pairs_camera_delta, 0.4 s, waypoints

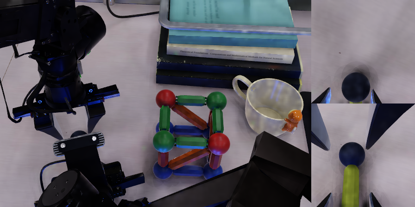R -117 111 679, -25 -35 91, 96 -23 17, 38. L -141 51 698, 1 69 72, 96 -22 20, 44. Camera 609, 0 -64 -77

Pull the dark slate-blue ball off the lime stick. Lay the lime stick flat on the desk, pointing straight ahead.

R: position x=-5 y=-6 z=+8 rotation rx=+0.1 ry=-1.0 rz=+0.0 grip=-38 | L: position x=+3 y=+11 z=+13 rotation rx=+0.1 ry=+0.1 rz=+0.0 grip=-44
